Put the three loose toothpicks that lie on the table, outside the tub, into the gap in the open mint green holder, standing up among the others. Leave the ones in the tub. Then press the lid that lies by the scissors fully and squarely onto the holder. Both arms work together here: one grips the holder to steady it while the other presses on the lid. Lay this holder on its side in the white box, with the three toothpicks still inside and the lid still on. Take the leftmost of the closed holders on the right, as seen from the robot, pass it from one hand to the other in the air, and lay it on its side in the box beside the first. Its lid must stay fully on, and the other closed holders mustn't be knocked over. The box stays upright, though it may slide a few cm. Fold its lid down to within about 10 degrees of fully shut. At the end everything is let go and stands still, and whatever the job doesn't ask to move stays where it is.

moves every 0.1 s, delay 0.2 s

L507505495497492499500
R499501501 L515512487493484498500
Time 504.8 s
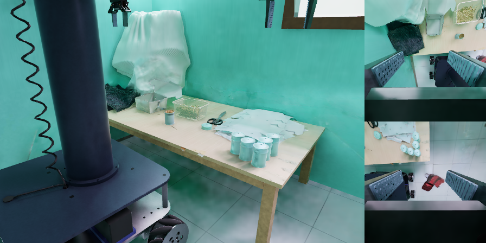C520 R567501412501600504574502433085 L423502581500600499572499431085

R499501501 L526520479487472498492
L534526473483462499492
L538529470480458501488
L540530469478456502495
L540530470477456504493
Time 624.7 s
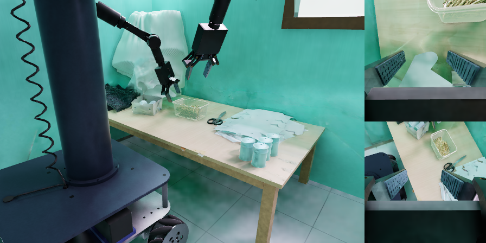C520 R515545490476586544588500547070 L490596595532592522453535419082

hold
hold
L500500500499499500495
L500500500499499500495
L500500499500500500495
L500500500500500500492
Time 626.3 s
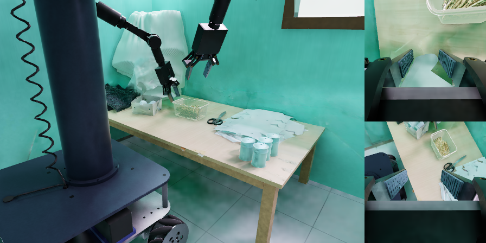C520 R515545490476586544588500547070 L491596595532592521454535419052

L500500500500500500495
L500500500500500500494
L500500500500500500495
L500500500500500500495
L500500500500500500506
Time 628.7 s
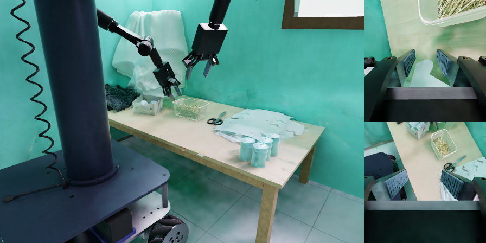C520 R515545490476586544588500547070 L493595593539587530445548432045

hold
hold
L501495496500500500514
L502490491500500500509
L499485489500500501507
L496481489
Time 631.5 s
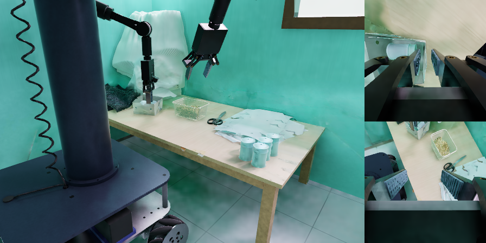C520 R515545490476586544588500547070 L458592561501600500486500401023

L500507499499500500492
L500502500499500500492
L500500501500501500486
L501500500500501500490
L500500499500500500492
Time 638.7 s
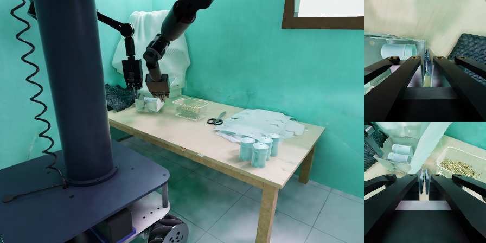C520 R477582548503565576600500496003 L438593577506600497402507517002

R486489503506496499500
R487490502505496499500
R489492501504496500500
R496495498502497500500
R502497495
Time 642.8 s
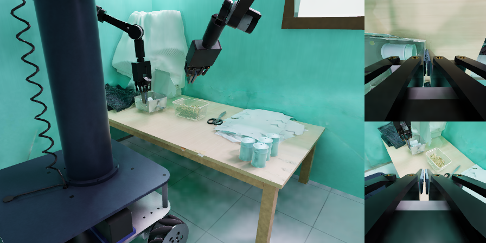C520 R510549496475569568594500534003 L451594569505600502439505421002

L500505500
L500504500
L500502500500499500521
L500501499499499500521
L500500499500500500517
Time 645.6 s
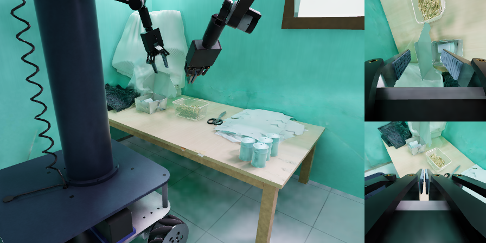C520 R510549496475569568594500534003 L473555589524595520428531438064

L501519513495496505500
L498523510497497503500
L497525505
L493517499502500498500
L490508494503500497500
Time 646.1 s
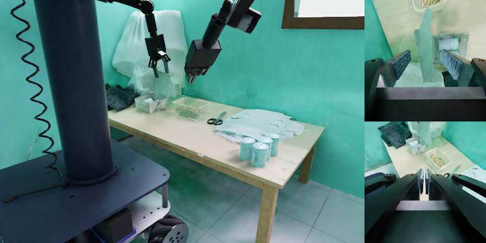C520 R510549496475569568594500534003 L472564595517597515429523433064

L486503490
L484500488501500499500
L482500483
L480501480
L477506478
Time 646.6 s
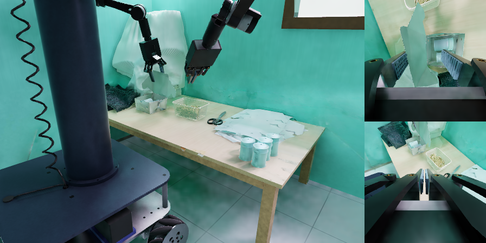C520 R510549496475569568594500534003 L466567590520596518430527434064

L475511478
L476519479
L478524480
L481530482
L483533485
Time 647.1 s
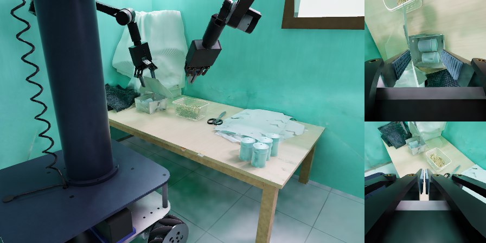C520 R510549496475569568594500534003 L454574577520596518430527434064

L487530489
L490525492
L494520495
L496518497
L497515498
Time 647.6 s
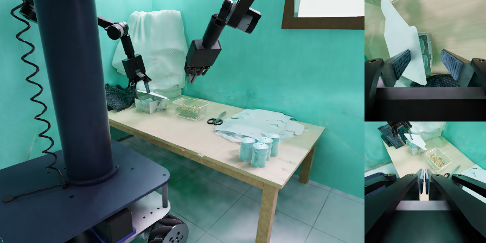C520 R510549496475569568594500534003 L448588572520596518430527434064

L497513498
L498507499
L499502500
hold
hold
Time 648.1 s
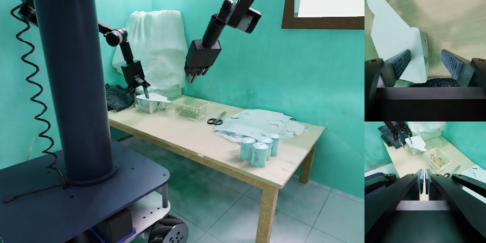C520 R510549496475569568594500534003 L447593571520596518430527434064

R500500500500500500540 L500493499
R501500500500500500540 L500485500
R500500500500500500540 L503477502501500499500
R500500500500500500538 L505472503
R500500500500500500526 L511468507503500497500
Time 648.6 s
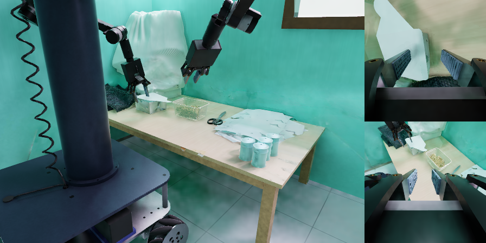C520 R510549496475569568594500534043 L448588572520596519430528435064

R500500500500500500515 L516466510504500495500
L516469510504500496500
L515471509504500496500
L512478507503500497500
L508486505502500498500
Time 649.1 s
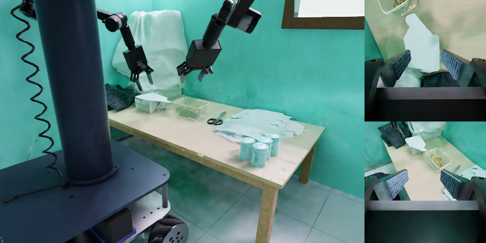C520 R510549496475569568594500534068 L455572575527593524432536436064

L504493502
L501498501
hold
hold
hold
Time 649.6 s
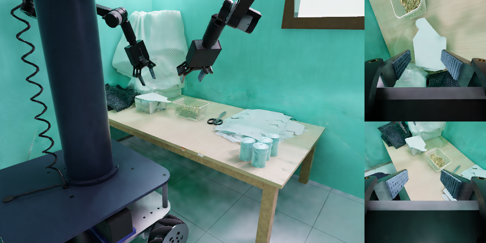C520 R510549496475569568594500534068 L457568576528592526433538437064

hold
hold
hold
hold
hold
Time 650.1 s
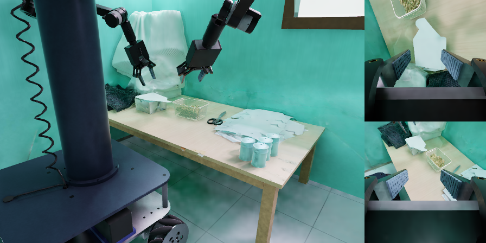C520 R510549496475569568594500534068 L457568576528592526433538437064

hold
hold
hold
hold
hold
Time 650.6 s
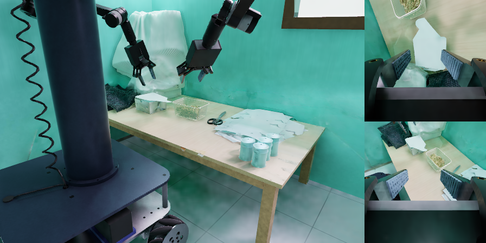C520 R510549496475569568594500534068 L457568576528592526433538437064

done
